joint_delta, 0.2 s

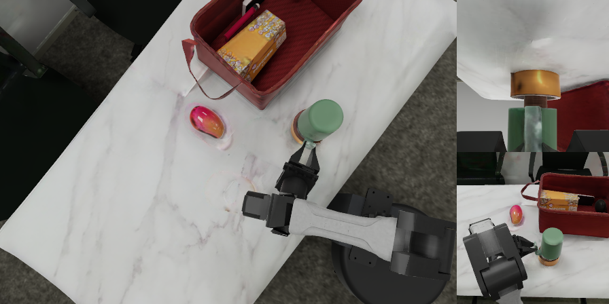R joints 6 97 56 -65 51 -71, 238 -133 112, -9 -79 -61, 99 -10 -2, 18. Camera 391 17 944, 3 -10 -99, -95 -31 0

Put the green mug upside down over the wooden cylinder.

R499512482523500497482
